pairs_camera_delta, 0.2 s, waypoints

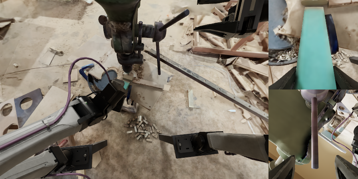R 153 -168 247, -86 -13 50, -1 97 25, 50. L -86 39 542, 15 -14 98, 95 30 -10, 43. Camera 614, 1 -35 -94

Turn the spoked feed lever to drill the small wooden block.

R: position x=+0 y=+0 z=+0 rotation rx=-0.1 ry=-0.2 rz=+0.3 | L: position x=-1 y=-6 z=-1 rotation rx=+1.2 ry=+0.1 rz=+0.2 grip=-11
